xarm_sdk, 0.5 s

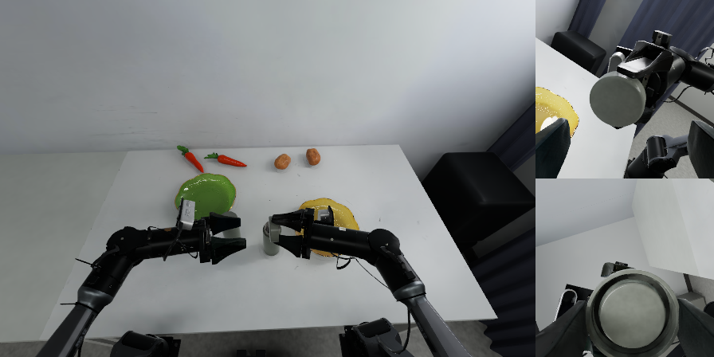R 196 -55 347, 30 95 -12, -28 -3 -96, 60. L 180 34 371, 15 -98 -12, -85 -19 49, 80. Camera -69 -17 854, 64 -3 -77, -5 -100 0
right.set_servo_cartesian([196.0, -55.2, 346.5, -97.1, 14.6, -19.2])
right.set_gripper_position(510)
left.set_servo_cartesian([179.6, 34.5, 371.2, 103.2, -59.5, -2.8])
left.set_gripper_position(684)

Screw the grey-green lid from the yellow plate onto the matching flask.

right.set_servo_cartesian([181.5, -41.8, 368.8, -90.9, 14.8, -13.0])
right.set_gripper_position(165)
left.set_servo_cartesian([177.0, 34.4, 371.1, 102.6, -59.2, -2.6])
left.set_gripper_position(701)
